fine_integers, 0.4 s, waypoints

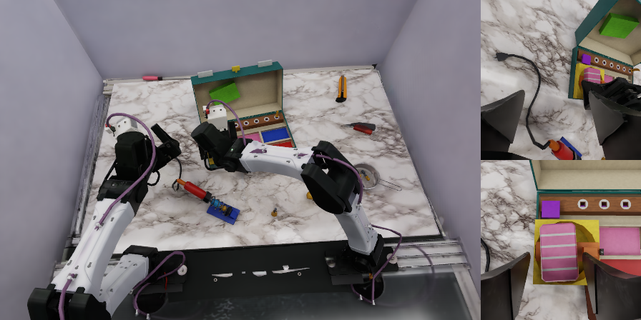R 381 104 85, 80 17 -57, 21 -98 -1, 73. L 312 256 174, 87 -2 -50, 25 -85 46, 90. Camera -127 40 890, 48 -1 -88, -5 -100 -2
38058,10423,8474,-26825,-2728,-13972,7279,31157,25570,17439,24019,6705,13811,9000

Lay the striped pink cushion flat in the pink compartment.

37519,10011,7439,-27053,-2821,-13749,7240,31163,25570,17449,24017,6702,13816,9000
